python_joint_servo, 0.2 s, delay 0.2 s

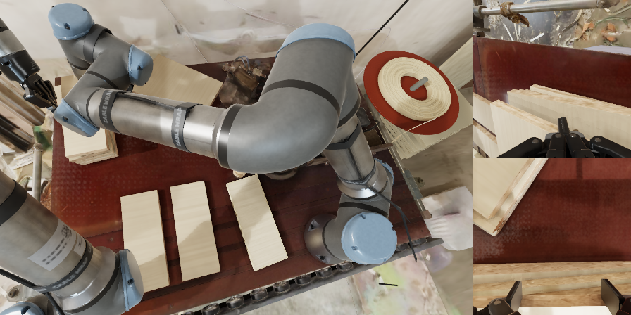R joints -34 -136 -65 -61 96 143, 544 240 86, -1 18 -98, -100 -5 0, 88. L joints -74 -124 -78 -104 88 -80, 541 372 106, -55 -20 -81, 82 5 -57, 0. Camera 88 0 747, 31 -18 -93, -23 -97 11
right.servo_j([-0.601, -2.367, -1.138, -1.067, 1.682, 2.492])
right.gripper.move(0.088)
left.servo_j([-1.290, -2.161, -1.369, -1.813, 1.530, -1.394])
left.gripper.move(0.000)

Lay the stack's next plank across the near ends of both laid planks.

right.servo_j([-0.563, -2.286, -1.278, -0.978, 1.669, 2.618])
left.servo_j([-1.326, -2.117, -1.438, -1.789, 1.561, -1.350])
